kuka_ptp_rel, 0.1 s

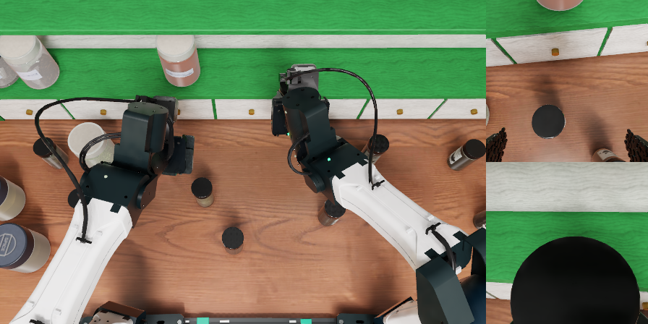R joints 31 94 61 3 19 15, 441 -60 204, 87 10 -48, 12 -99 1, 43. L joints -17 73 57 -33 -6 -7, 344 177 203, 65 -6 -76, -12 -99 -2, 77. Camera 31 32 906, 36 0 -93, 0 -100 0

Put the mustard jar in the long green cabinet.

R: PTP_REL {A1 1.26, A2 2.09, A3 2.48, A4 -0.60, A5 1.26, A6 0.76}
R: GRIP(0.0)
L: PTP_REL {A1 -0.20, A2 0.50, A3 0.74, A4 -1.29, A5 -0.20, A6 -0.44}
L: GRIP(75.9)
